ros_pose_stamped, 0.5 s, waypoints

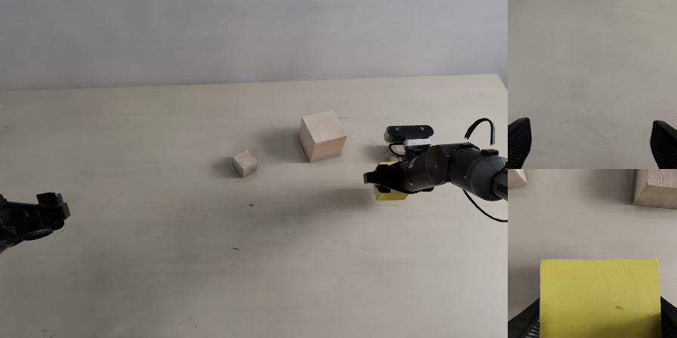R 372 -293 76, 39 1 -92, 1 -100 -1, 59. L 261 356 218, 68 14 -72, 21 -98 0, 86. Camera 5 9 726, 53 -2 -85, -3 -100 0
right_pose: {position: {x: 0.3724, y: -0.2930, z: 0.0765}, orientation: {x: -0.980, y: -0.002, z: -0.197, w: 0.005}}
right_gripper: {position: 0.0591}
left_pose: {position: {x: 0.2614, y: 0.3558, z: 0.2178}, orientation: {x: -0.921, y: -0.098, z: -0.375, w: 0.038}}
left_gripper: {position: 0.0863}

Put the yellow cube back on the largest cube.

right_pose: {position: {x: 0.4774, y: -0.2000, z: 0.1530}, orientation: {x: -0.973, y: -0.103, z: -0.206, w: 0.021}}
right_gripper: {position: 0.0182}
left_pose: {position: {x: 0.2611, y: 0.3560, z: 0.2172}, orientation: {x: -0.921, y: -0.095, z: -0.375, w: 0.040}}
left_gripper: {position: 0.0856}
